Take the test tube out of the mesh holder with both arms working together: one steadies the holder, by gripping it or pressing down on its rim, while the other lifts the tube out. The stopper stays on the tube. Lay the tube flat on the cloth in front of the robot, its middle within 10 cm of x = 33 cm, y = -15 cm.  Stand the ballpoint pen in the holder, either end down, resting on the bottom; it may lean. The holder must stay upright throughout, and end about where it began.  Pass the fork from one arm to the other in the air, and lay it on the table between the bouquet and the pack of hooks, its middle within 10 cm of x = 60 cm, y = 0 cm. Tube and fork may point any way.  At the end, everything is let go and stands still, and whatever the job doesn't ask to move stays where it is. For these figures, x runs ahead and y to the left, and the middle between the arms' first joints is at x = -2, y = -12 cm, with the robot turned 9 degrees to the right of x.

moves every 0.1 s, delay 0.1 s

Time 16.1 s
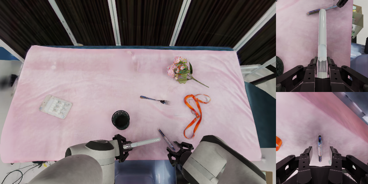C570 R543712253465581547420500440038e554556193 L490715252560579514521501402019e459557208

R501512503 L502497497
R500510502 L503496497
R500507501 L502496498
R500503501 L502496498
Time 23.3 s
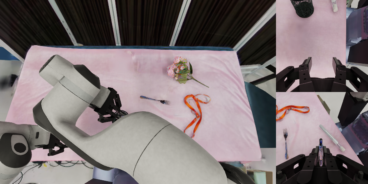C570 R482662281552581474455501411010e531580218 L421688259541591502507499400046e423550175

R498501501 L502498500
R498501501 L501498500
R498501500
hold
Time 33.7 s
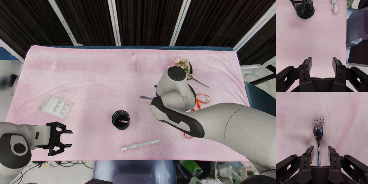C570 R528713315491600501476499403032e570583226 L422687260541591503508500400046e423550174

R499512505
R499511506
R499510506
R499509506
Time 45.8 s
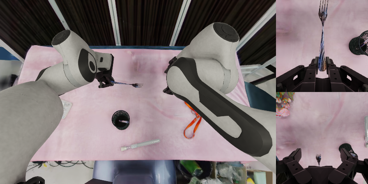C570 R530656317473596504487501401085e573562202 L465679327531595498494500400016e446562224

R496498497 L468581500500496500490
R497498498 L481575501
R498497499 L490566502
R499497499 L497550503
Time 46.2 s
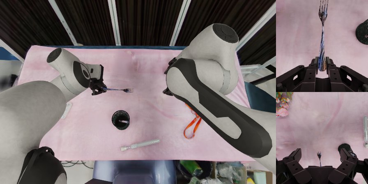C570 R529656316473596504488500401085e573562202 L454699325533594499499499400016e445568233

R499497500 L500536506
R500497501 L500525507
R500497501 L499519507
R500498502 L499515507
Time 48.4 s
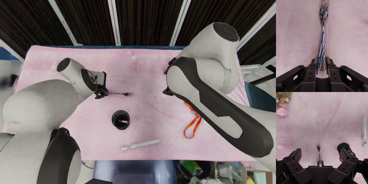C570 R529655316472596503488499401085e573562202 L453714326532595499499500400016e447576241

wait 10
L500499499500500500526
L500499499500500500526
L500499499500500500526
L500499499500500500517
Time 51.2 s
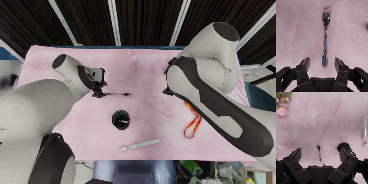C570 R529655316472596503488499401085e573562202 L453705329534594502499503400061e445572237

L492450490497500502518
L494464489496500502506
L497483490496499503500
L498496490496499503500
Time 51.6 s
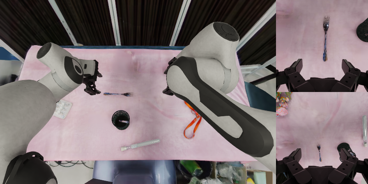C570 R529655316472596503488499401085e573562202 L450689328535594503499503400085e443565229

L498503492496500503500
L498505493496500503500
L498503494497500503500
L497503495497500503500
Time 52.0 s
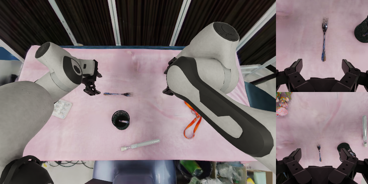C570 R529655316472596503488499401085e573562202 L450688327535594502499503400085e442564228

L498502496497500503500
L499501498
hold
hold
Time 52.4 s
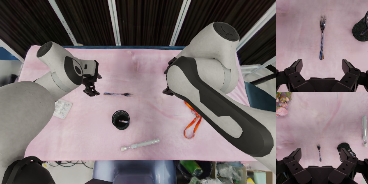C570 R529655316472596503488499401085e573562202 L450688326532595500499500400085e443564228

hold
hold
hold
hold
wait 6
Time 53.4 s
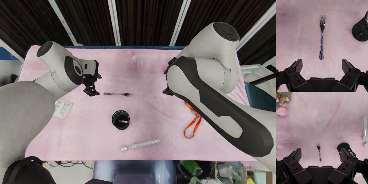C570 R529655316472596503488499401085e573562202 L450688326532595500499500400085e443564228

L500502500
L499502500
L499502500
L499502500
L499502500
L499502500
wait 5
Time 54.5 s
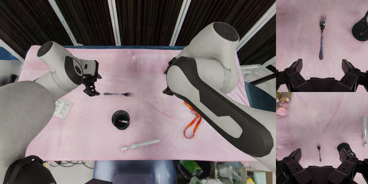C570 R529655316472596503488499401085e573562202 L450689326532595499499500400085e443564228

hold
hold
hold
hold
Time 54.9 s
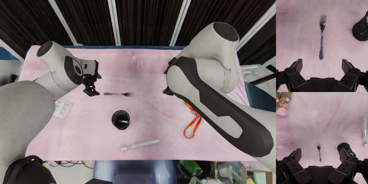C570 R529655316472596503488499401085e573562202 L450688326532595499499500400085e443564228

done
